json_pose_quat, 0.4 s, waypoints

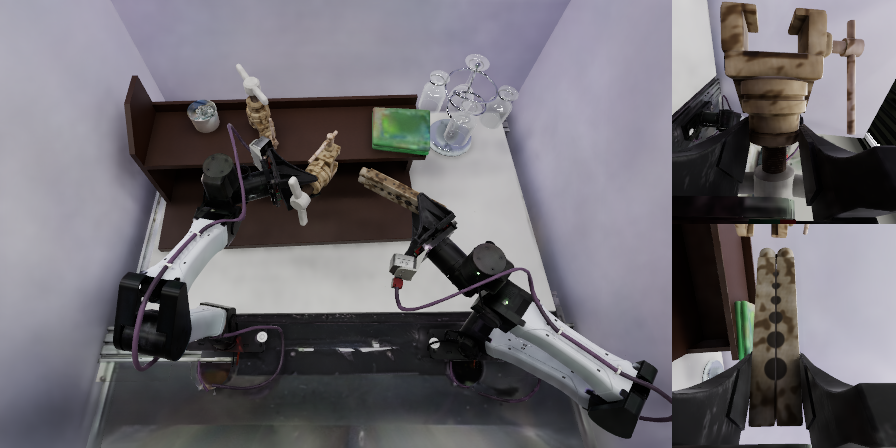R 224 -130 310, 75 66 3, 1 -6 100, 44. L 274 95 304, 35 -94 -1, 12 3 99, 46. Camera -167 39 971, 46 0 -89, 3 -100 2
{"right": {"position": [0.224, -0.130, 0.310], "rotation": [0.280, 0.304, 0.627, 0.660], "gripper": 0.044}, "left": {"position": [0.274, 0.095, 0.304], "rotation": [0.699, 0.690, 0.170, 0.084], "gripper": 0.046}}

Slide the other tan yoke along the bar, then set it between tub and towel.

{"right": {"rotation": [0.280, 0.304, 0.628, 0.659], "gripper": 0.000}, "left": {"position": [0.304, 0.130, 0.361], "rotation": [0.535, 0.813, 0.092, 0.209], "gripper": 0.000}}
